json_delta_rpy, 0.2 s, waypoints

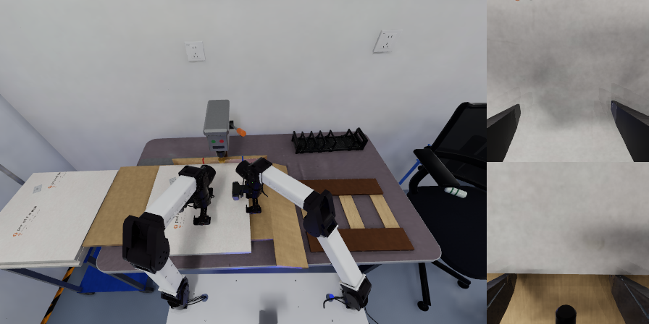R 340 44 74, -2 14 -99, 100 3 -2, 87. L 278 224 110, -2 0 -100, 100 3 -2, 87. Camera -119 55 863, 67 2 -75, 0 -100 -3

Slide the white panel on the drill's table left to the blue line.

{"right": {"position": {"x": -2.3, "y": 36.2, "z": 6.7}, "rotation": {"roll": 7.5, "pitch": 0.0, "yaw": 1.0}}, "left": {"position": {"x": 0.1, "y": 0.0, "z": 0.0}, "grip": 1.00}}
